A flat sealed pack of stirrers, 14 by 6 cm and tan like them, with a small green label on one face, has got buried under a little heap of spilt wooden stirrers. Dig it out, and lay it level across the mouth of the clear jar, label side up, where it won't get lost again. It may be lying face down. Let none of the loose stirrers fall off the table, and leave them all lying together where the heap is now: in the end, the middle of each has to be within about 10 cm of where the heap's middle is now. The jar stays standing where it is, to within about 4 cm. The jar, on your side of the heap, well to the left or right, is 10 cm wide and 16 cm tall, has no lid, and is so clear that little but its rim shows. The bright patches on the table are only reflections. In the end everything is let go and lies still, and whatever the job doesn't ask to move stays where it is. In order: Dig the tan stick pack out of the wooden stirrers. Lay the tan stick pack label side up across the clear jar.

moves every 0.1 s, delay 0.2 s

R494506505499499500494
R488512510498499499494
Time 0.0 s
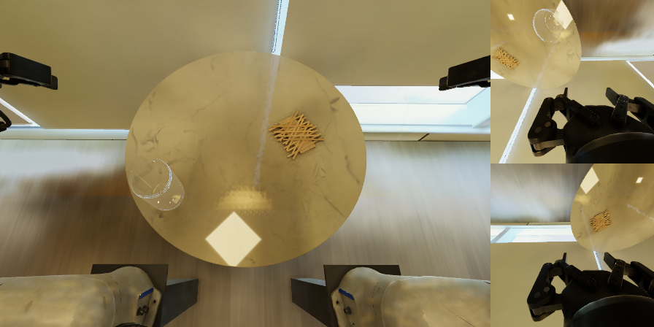C566 R593582321499588547400498500088e577536172 L411581320500588547400498502088e424538171

R472527524496497499500
R459539537494496498500
R448551548492494498500
R442558554491494498500
R441562557490493499500
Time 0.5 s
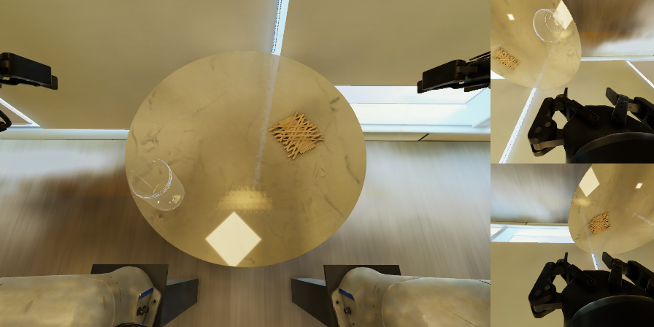C566 R584591327499590543400501495082e578529181 L411581320500588547400498502088e424538171

R442562558489493499500
R443562559488492499500
R443562561488492498500
R443565561488491498500
R443568561489491498500
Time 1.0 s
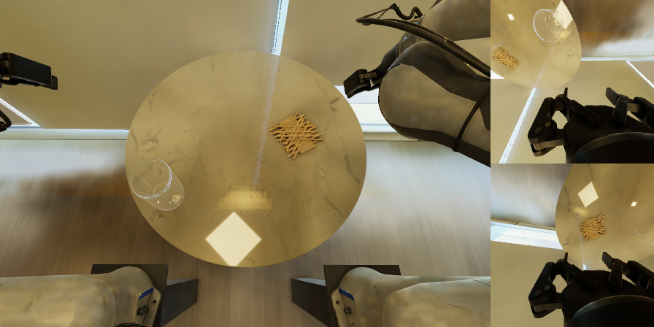C566 R564614343499595531402504483082e579514213 L411581320500588547400498502088e424538171

R446571559489490498500
R448573558489489497500
R452576555489488497500
R454579554489488497500
R460579548489488497500
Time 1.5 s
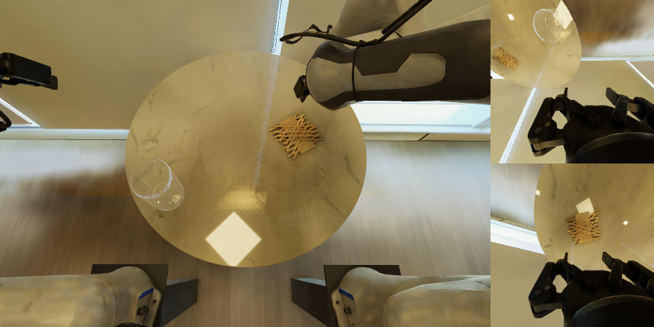C566 R545639359498599516405504468082e573514252 L411581320500588547400498502088e424538171

R465578543489488497500
R475569533490490498500
R484559525491491498500
R492541518494493498500
R497527513496495498500
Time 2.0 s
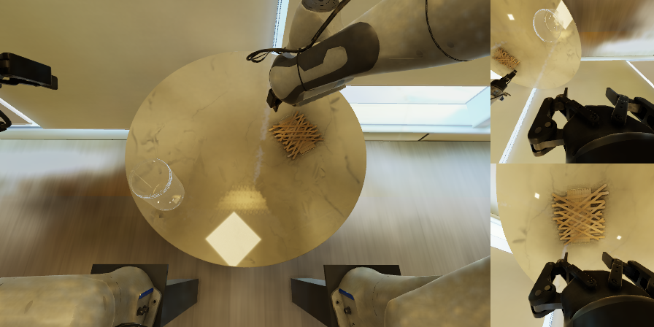C566 R533667370499600503410500456082e568528281 L411581320500588547400498502088e424538171

R499511509498496498500
R500502507498497498500
R501496505499497498500
R501495503499498498500
R501496502
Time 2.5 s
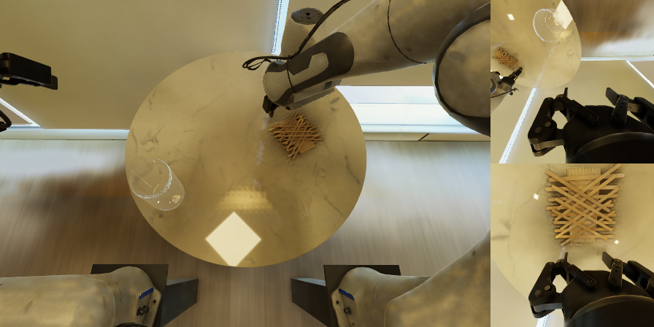C566 R532675373499600501411499453082e567535289 L411581320500588547400498502088e424538171

R502497501
R502497501
R501498501
hold
hold
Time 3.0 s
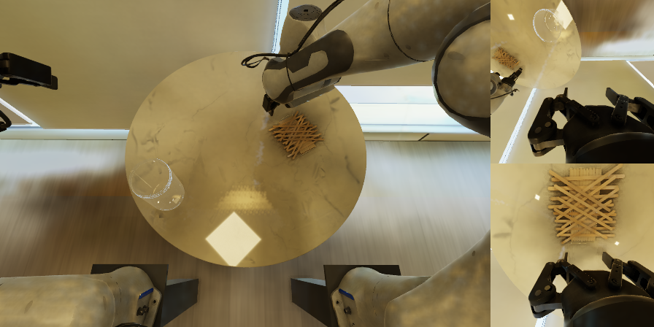C566 R532674374500600500412500452082e567535289 L411581320500588547400498502088e424538171

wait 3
R502503499
R504505498
R505507497
R504510497
R503511497
R501510498
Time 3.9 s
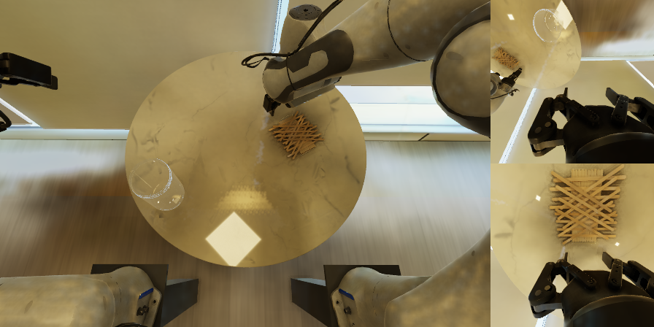C566 R533675373501600499412500452082e567535290 L411581320500588547400498502088e424538171

R500510500
R500510501
R499509502
R499510503
R498510504503500501500
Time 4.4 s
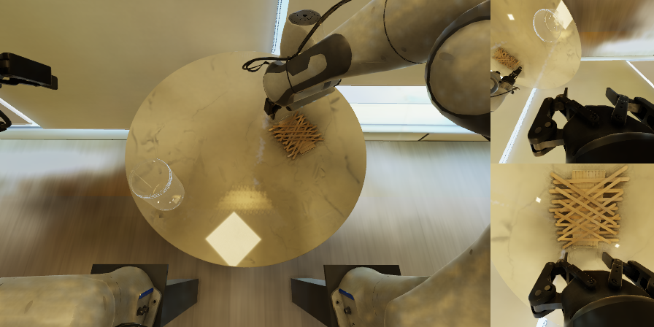C566 R534678372501600497412500452082e567537291 L411581320500588547400498502088e424538171

R498510504503501501500
R497510505503501501500
R497509505503501502500
R497508505503501502500
R497508506503501502500
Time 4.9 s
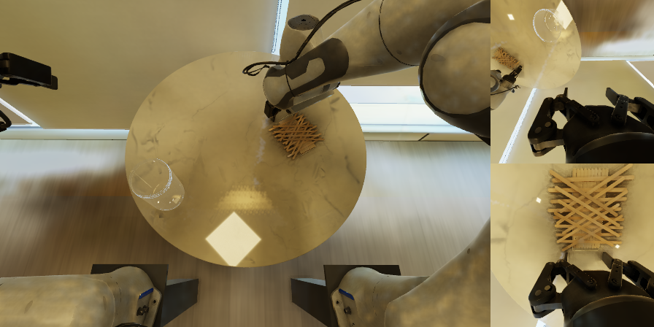C566 R534680371502600497413500451082e566538292 L411581320500588547400498502088e424538171

R498508506503501501500
R498508506503501501500
R498509505503501501500
R497510505503501502500
R497512505502501502500
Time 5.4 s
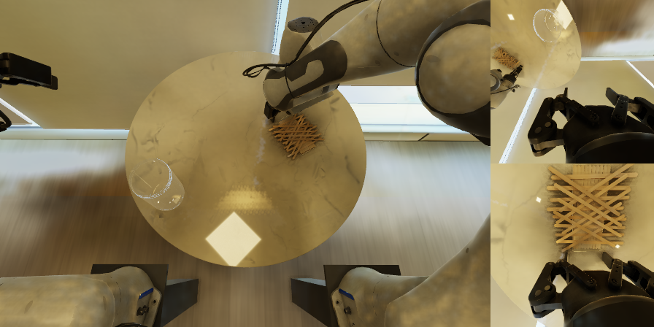C566 R534681372502600498413500451082e566538292 L411581320500588547400498502088e424538171

R498513504502501502500
R498515504502501502500
R498516504502501502500
R498518504502501502500
R498519504502501502500
R498521504502501502500
R500500500500500500500
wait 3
R500499499501500501500
R500497498502501501500
R503497493
R506497487
R509497482
R512497478
R513497475
R514497474
R512497478
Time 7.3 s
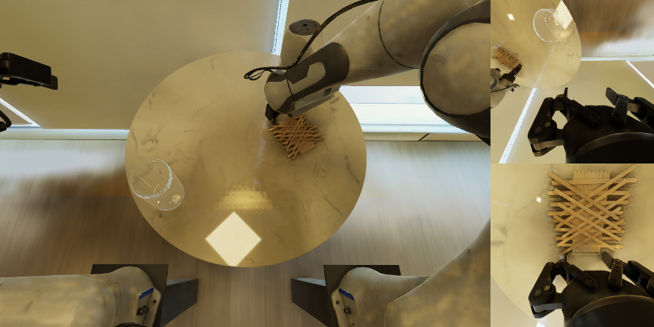C566 R535681369502600498413501451082e567537291 L411581320500588547400498502088e424538171

R510497483
R507496488502501502492
R505494492502500502492
R505494493502500502465
R505497493502501502473
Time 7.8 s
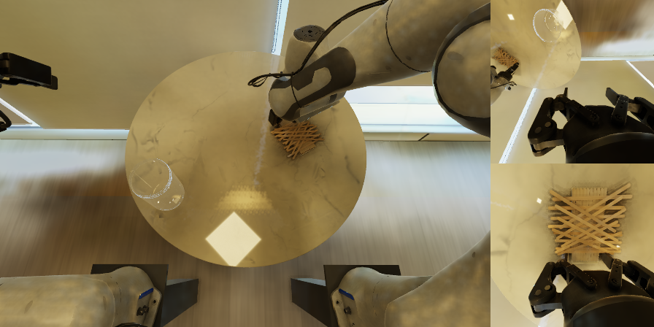C566 R537680365502600498413501451074e567534289 L411581320500588547400498502088e424538171

R504497494502501502474
R504500493501501502485
R504500494501501502487
R504500494501501502487
R504500494501501502487
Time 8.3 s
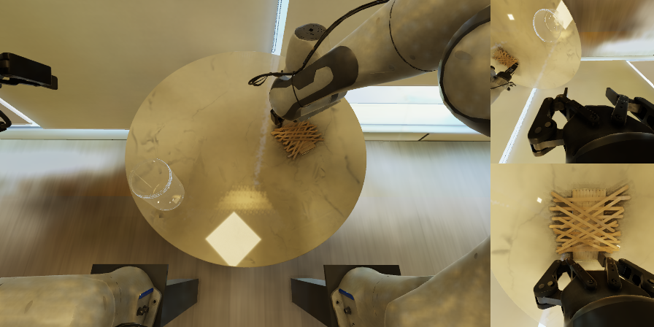C566 R537680365502600499413501451060e568533288 L411581320500588547400498502088e424538171

R502500495
R501500496
R499500497
R498500499
R497497501
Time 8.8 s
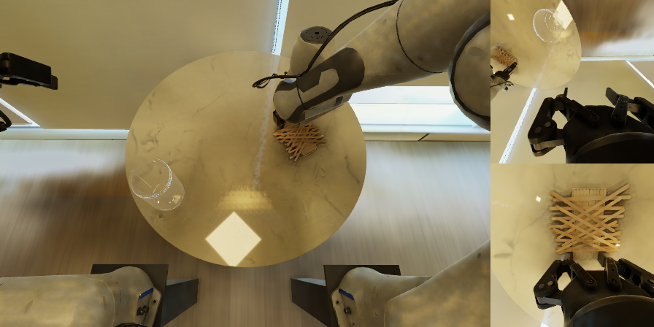C566 R539680363500600500412500452060e569533287 L411581320500588547400498502088e424538171

R496493502
R492491509501500501490
R489488516
R484486528503500502490
R479484540505501503490
R475483548507501504490
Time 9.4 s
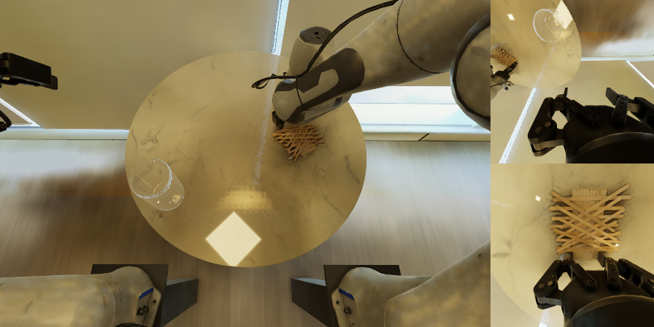C566 R537679364500600501413500451060e569533287 L411581320500588547400498502088e424538171

R472485552509501505490
R472487551511501507490
R472488548513501508490
R476488541514501509490
R480487535515501509490
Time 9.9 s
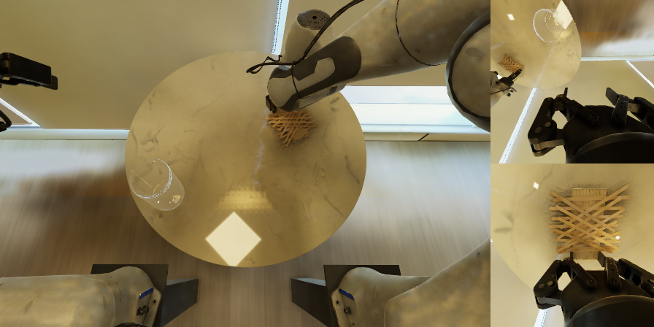C566 R530672378494599513413501451060e568533288 L411581320500588547400498502088e424538171

R485487528514501509490
R489488520513501508490
R492488514512500508490
R494487510512500508490
R496484507512500508490
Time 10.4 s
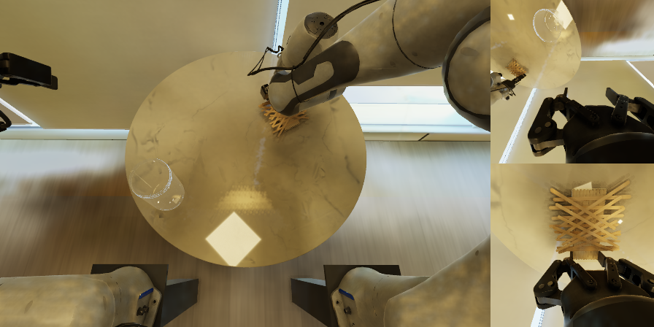C566 R525668386484594530413501452060e569534289 L411581320500588547400498502088e424538171

R498482505512500507490
R500477502511500507490
R500473500511501506490
R501468499511501506490
R502465498510500505490
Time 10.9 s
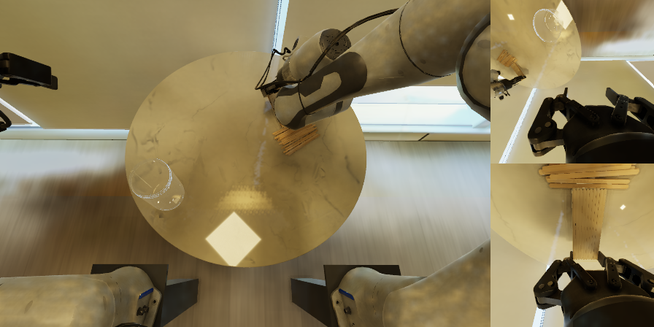C566 R525663388475587543413499451060e572533288 L411581320500588547400498502088e424538171

R502471498507500503490
R502479500504500501490
R501486501
R499490503
R498492504
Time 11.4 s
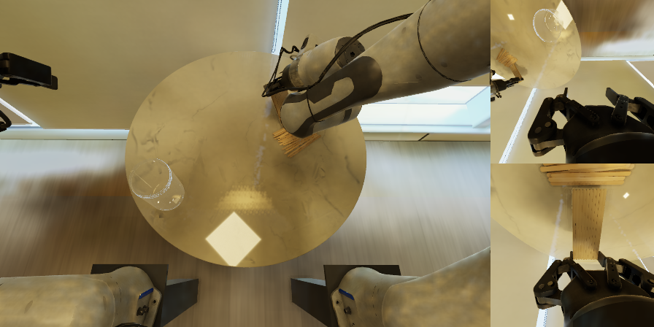C566 R525656386472582550412500452060e574530285 L411581320500588547400498502088e424538171

R499493504
R499493504
R499495504
R499497503
R499499502
